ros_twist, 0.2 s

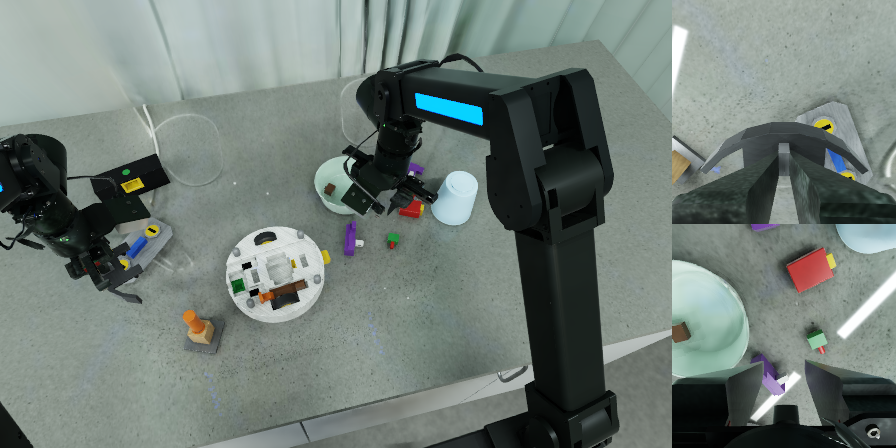R 416 -180 85, -8 9 -99, -81 -59 1, 37. L 399 281 108, 0 0 -100, 93 38 0, 8. Camera 28 15 713, 50 -15 -85, -26 -96 1

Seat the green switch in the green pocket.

right_twist: {linear: {x: -0.082, y: -0.053, z: -0.024}, angular: {x: 0.14, y: 0.07, z: 1.20}}
right_gripper: {position: 0.038}
left_twist: {linear: {x: 0.000, y: 0.000, z: 0.000}, angular: {x: 0.00, y: 0.00, z: 0.00}}
left_gripper: {position: 0.000}
